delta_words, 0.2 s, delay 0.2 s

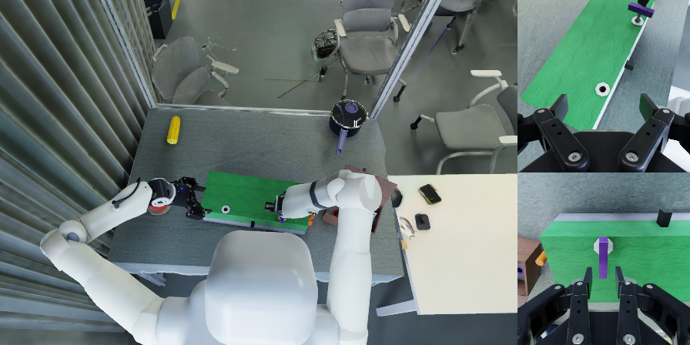R 99 1075 411, 3 96 26, -99 -1 15, 32. L -174 1014 426, 59 79 19, 30 0 -95, 86. Camera 1273, 1 88 47, 100 -1 0

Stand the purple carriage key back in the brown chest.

R right 1 down 20 tipaway 0 open 1 L right 0 open 1
